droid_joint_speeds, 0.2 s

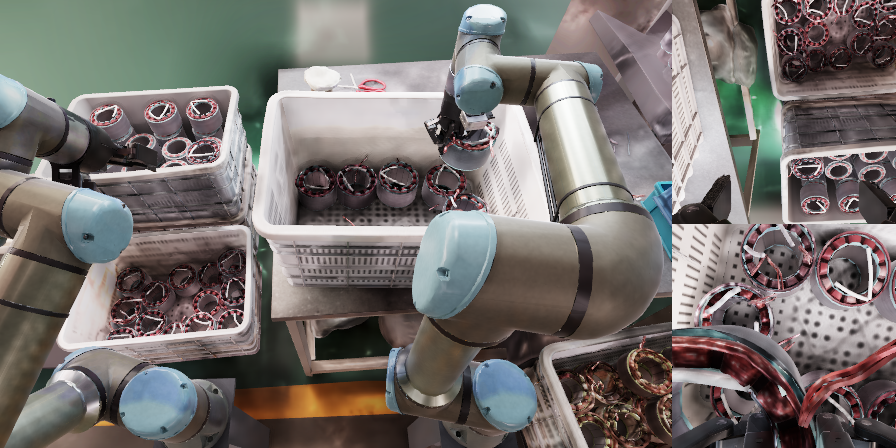R joints 78 -86 93 -97 -90 -20, 538 -286 282, -1 0 -100, -16 99 0, 23. L joints 72 -126 111 -103 -83 -14, 374 362 430, 47 -1 -88, 3 100 0, 88. Camera -124 -23 982, 54 1 -84, -2 -100 -2

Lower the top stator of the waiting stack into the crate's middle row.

[0.25, 0.10, 0.53, -0.65, 0.00, 0.88, 1.00, 0.00, 0.00, 0.00, 0.00, 0.00, 0.00, 0.00]
